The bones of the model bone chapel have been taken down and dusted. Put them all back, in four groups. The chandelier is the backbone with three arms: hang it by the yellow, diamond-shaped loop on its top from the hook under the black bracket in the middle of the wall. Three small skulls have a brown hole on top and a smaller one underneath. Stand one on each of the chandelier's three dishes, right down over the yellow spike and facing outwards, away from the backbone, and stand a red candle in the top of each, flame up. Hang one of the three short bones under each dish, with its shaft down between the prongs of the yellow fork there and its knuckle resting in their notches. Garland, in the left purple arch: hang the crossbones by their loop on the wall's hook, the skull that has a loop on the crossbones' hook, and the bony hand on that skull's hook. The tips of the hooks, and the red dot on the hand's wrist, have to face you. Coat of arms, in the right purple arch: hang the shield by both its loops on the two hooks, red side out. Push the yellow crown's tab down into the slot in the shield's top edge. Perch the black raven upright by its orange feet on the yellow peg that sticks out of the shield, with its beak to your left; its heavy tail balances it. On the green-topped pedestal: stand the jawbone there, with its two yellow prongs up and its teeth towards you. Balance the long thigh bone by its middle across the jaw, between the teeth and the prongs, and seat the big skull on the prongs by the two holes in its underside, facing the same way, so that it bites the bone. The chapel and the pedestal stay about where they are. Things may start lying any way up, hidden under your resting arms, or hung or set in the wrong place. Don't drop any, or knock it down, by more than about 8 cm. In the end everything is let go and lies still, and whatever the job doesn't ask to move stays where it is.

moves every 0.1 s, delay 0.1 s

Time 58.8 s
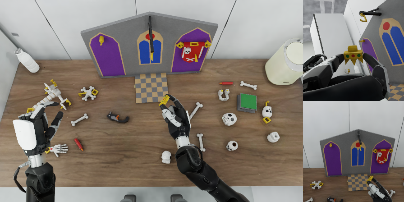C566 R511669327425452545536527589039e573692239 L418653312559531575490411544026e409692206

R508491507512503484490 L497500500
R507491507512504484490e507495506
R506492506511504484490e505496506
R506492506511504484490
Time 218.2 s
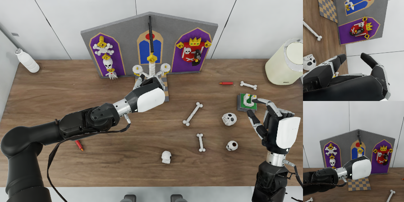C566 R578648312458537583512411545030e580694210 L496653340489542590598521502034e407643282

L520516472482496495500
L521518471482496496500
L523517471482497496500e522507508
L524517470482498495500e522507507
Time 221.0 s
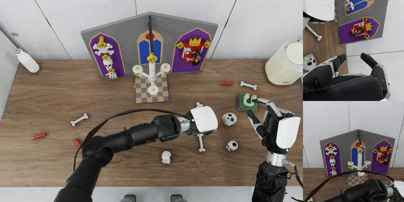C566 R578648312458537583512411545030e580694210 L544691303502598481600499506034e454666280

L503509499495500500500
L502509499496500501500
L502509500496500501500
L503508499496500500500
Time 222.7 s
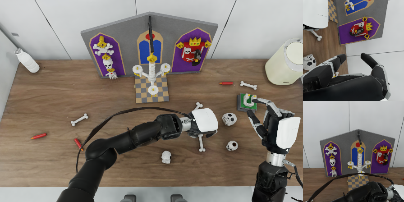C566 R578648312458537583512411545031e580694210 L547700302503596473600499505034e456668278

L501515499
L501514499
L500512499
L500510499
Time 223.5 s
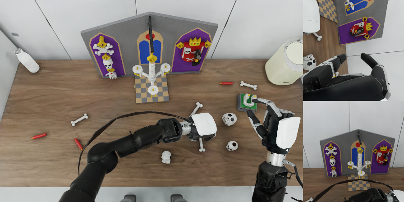C566 R578648312458537583512411545031e580694210 L548707300503596472600498504034e457670277

L498505502
L497504501
L497504501
L497504502
L497504501
L498504501
L498504501
L498504501
L498504501
L498504501
L498504501
L498504501
L498504501
L498504501
L497504501500499502470
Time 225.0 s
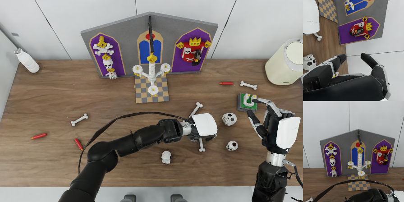C566 R578648312458537583512411545031e580694210 L549707301503596473600498504034e457670277

L497504501500499502470
L499501500500500501495
hold
hold
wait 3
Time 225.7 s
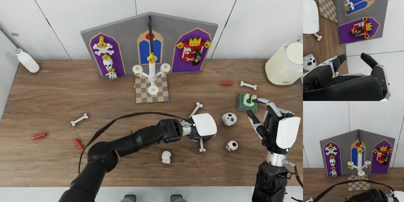C566 R578648312458537583512411545031e580694210 L548708301502596473600499505008e457670277

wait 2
L500486501
L500472501
L511464500497498492498
L523460500495496484498
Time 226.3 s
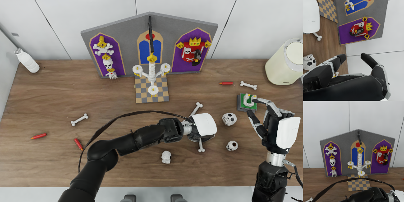C566 R578648312458537583512411545031e580694210 L548703301502596471600500506008e457669278

L525467499493495481498
L524472498492494481498
L521475498491493481498
L519476500490492481498
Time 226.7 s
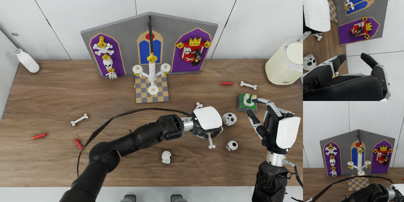C566 R578648312458537583512411545031e580694210 L555694301525590463597480515008e458671275

L515476501490492481498
L513476502490491481498
L509478505489490482498
L508479506489490482498e501511488
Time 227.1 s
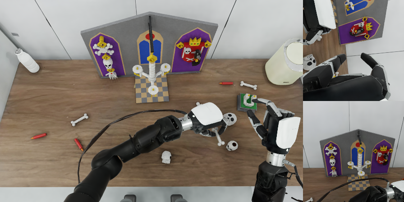C566 R578648312458537583512411545031e580694210 L560687302547577456588463530008e460676271

L504481508490490483498e499511488
L501483510490489484498
L498485512489488484498
L496486513489488484498
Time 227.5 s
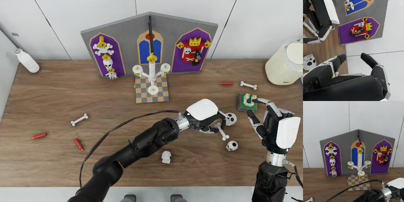C566 R578648312458537583512411545031e580694210 L561682306567559455574452547008e460681265

L493488514489488485498
L491490516488487486498
L489492518488486486498
L488493519488486486498
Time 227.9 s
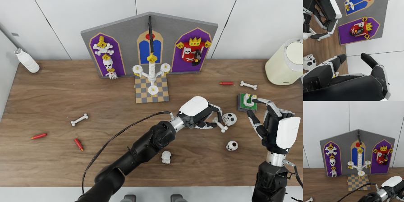C566 R578648312458537583512411545031e580694210 L558680311582541460557450565008e461685259

L485496520488486487498e502509485
L483499521488486488498e502508486
L481503523488485489498
L479503523488485489498
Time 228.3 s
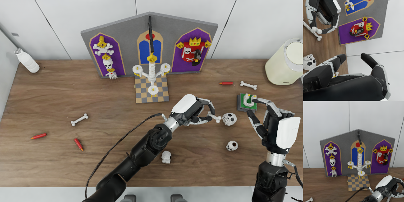C566 R578648312458537583512411545031e580694210 L552681318593523470538455581008e463689253

L479505524488485489498
L477507525488485489498
L476508527487484490498
L475509529487484490498
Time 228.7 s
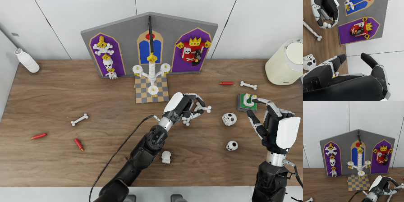C566 R578648312458537583512411545031e580694210 L545684327599508485517466592008e465690249

L475508531488484490498e504499500
L475507532489485490498e503497504
L482504522494490494498
L482500525495490494498
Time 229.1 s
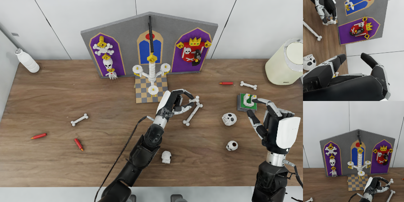C566 R578648312458537583512411545031e580694210 L537688336600497502498479598008e467690248

L480498530493488492498
L482497527494489492498
L481494529496489492498e499493514
L480493532496488491498e498490518
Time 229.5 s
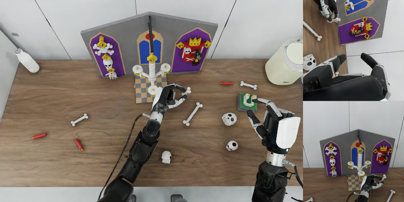C566 R578648312458537583512411545031e580694210 L531689345598486515483490598008e469688251

L482492531497489494498
L480489531498489494498
L482488529498490493498
L484488526499491494498e497489517
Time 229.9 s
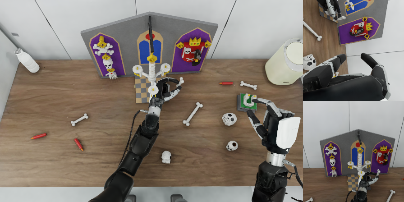C566 R578648312458537583512411545031e580694210 L525688356594481528471496596008e469685256

L488488521499493494498e495490516
L492490514501496498498
L490491513501496498498
L490492512500495497498
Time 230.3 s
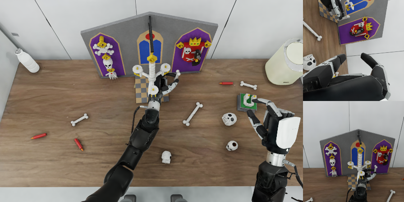C566 R578648312458537583512411545031e580694210 L524685360592476532466498594008e469682260

L490492511500495497498
L492492510500496497498e493495510
L493492509500496497498e491495510
L492493509501497500498
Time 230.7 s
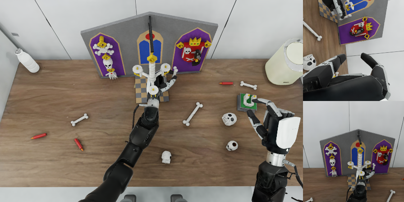C566 R578648312458537583512411545031e580694210 L522684363589474537462501593008e469681262

L492492509501496499498
L493494507501497499498
L495495505
L496496503e495498504
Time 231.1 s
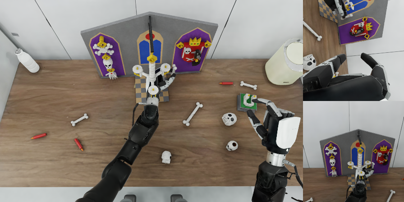C566 R578648312458537583512411545031e580694210 L521683365589474538461500592008e467680264

L496496503
L496496503
L496496503
L497498502
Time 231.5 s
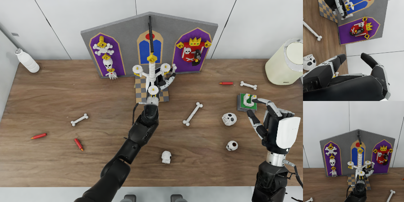C566 R578648312458537583512411545031e580694210 L521682365588473538461501592008e467679265

L498499501
hold
hold
hold
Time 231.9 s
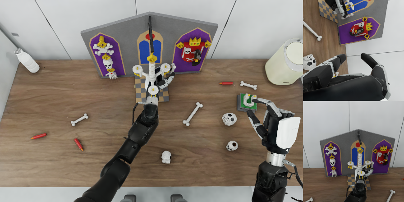C566 R578648312458537583512411545031e580694210 L520682366588473539460501591008e466679265

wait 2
L497499499
L494499498499500501498
L494500497
L497500498
L499502498e495500501
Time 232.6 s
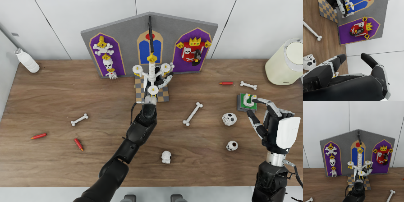C566 R578648312458537583512411545031e580694210 L518681365588474539459500591008e465680265

L500502499e495500502
hold
hold
hold
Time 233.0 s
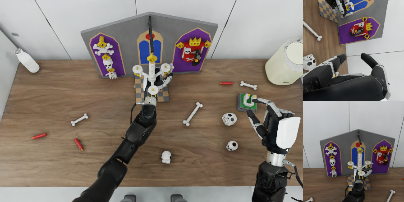C566 R578648312458537583512411545031e580694210 L518682365588474540459501591008e463680265

hold
L496499498
L492498496501500499498
L490498495
L491502494
L492502493e484504499
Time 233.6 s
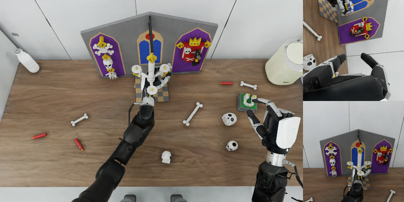C566 R578648312458537583512411545031e580694210 L515681364588473539459500591008e461682264

L492502493e481503501
L491501494
L491500495
L494499497
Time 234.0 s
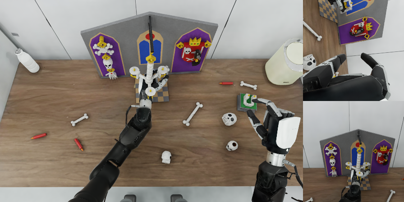C566 R578648312458537583512411545031e580694210 L512681362588473539460500591008e456683264

L496501498
L497504498499500500498e489499503
L497506497498500502498e487497505
L496507498499500505498
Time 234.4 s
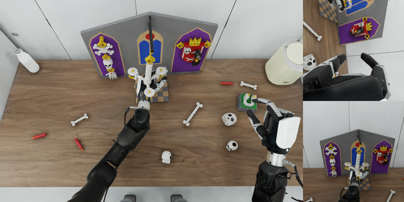C566 R578648312458537583512411545031e580694210 L511684360588474540459502591008e454684263

L498502499
hold
hold
hold
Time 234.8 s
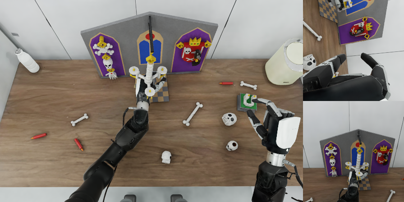C566 R578648312458537583512411545031e580694210 L510684360589476540459501591008e452683264

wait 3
L500497501
L500494501
L500492501
L500491501
L500494500e493496506
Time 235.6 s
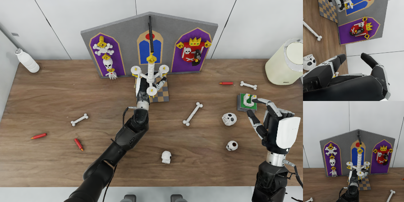C566 R578648312458537583512411545031e580694210 L511682360589477540460501591008e451683265

L499496500e493496505
L499498501
L500498501
hold
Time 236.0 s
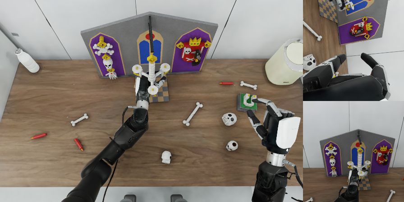C566 R578648312458537583512411545031e580694210 L510681360589477540459501591008e450682266

hold
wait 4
L502503500503498501498
L503506500506497503498
L502508500504498503498
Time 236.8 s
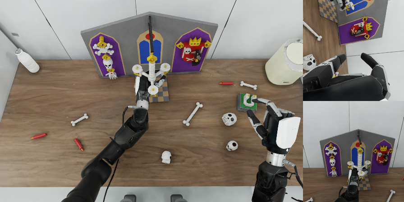C566 R578648312458537583512411545031e580694210 L510681361588476541457495590008e450682266

L505508498504499503498
L504507499507498504498
L502510499504498503498
L500513498
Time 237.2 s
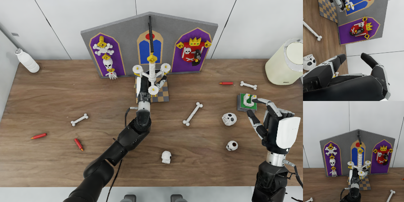C566 R578648312458537583512411545031e580694210 L511682361588476540456487589008e452682265

L499509498
L499507498499499502498e495499502
L499507497498500503498e493499502
L501506497498501503498
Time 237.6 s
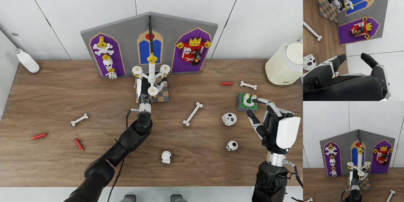C566 R578648312458537583512411545031e580694210 L512683360588477541456487589008e452682265

L498506499
L498506500
L499506499
L499506499
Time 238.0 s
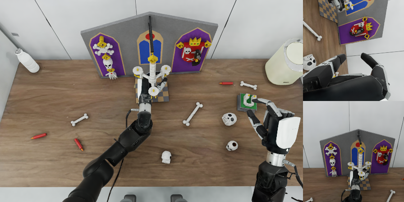C566 R578648312458537583512411545031e580694210 L511684360589478541456487589008e451682266

L499506499
L499505500
L499505500
L499505500
L499504499
L500504499
L500504500
L500503500
L500503500
L500503500
L500503500
L500502500
L500502500
L500502500
L500502500
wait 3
L498505500
L497507500
L498507500
L499506499
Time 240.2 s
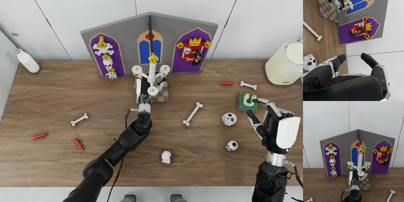C566 R578648312458537583512411545032e580694210 L510684361588477542455487588008e451682266

L500506499
L500506499
L500506499
L500506498
L500506498
L500506499
L500506499
L500506499
L500506499
L500506498
L500506498
L500506499
L501503499
L501500500
L501498501500500500498
L500496502
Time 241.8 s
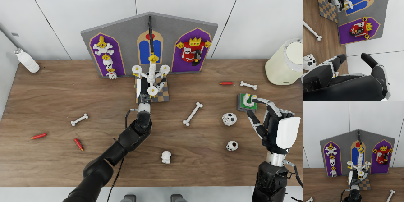C566 R578648312458537583512411545032e580694210 L511684361588478541455487588008e451682266

L500496502
L500496501
L500497501
L500497501
L500497501
L500497501
L500497501
L500497501
L500497500
L500498500
L501497500
L501497500
L500498500
hold
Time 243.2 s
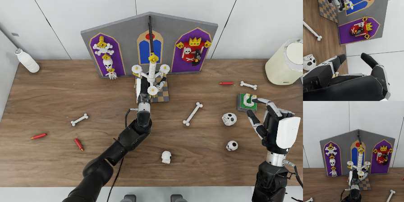C566 R578648312458537583512411545032e580693211 L510684361588478542455487588008e451682266

L500498500
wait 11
R507508510495502500486 L500499500500500499528
R514517520489503500486 L500499500500500499528
R512514518490503500494 L500500500500500500516
R513514519490503499500 L495500494500500500505
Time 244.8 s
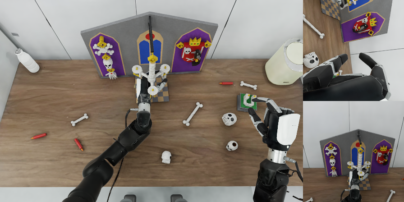C566 R582653317461545580514416553023e582693213 L510684361588478542455488588022e450682265

R515518522487503498500 L490499489
R516518522487503498500 L488501488
R516519522487503499500 L484503486
R517520523486504499500 L482502483
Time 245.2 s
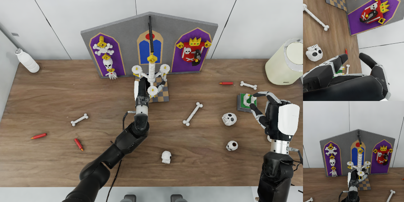C566 R587660324464558573515426566023e587690218 L507684357588478541455488589022e446685263

R515518521487503499500 L483501485
R514515520488503499500 L474502489502497503500
R515516521488503499500e503494525 L466503491503496505500e470502492
R516517521488503499500e500495527 L462504493503495506500e467500493
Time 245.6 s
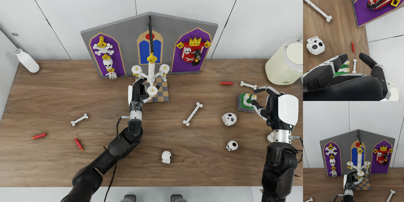C566 R593668332468572562517440578023e590688226 L499685352588479543453485587022e439687259

R516516522488503500500 L460503494503495507500
R517515523488504500500 L461500494504495507500
R518515523488504500500 L460499493505495507500
R516516524487503499500e498490533 L459500492504495508500
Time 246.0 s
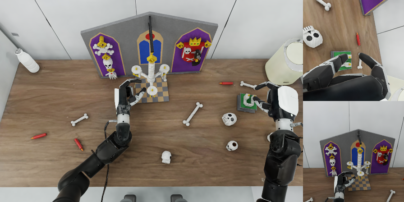C566 R600675339470581551521454586023e591685235 L484685350586485548449477583022e428687256

R517517525487504499500e495489536 L459499492504495508500
R514515527488503501500 L459498492505495508500
R516515527488504501500 L460497490505495509500
R519515527487504500500 L460496488504494509500
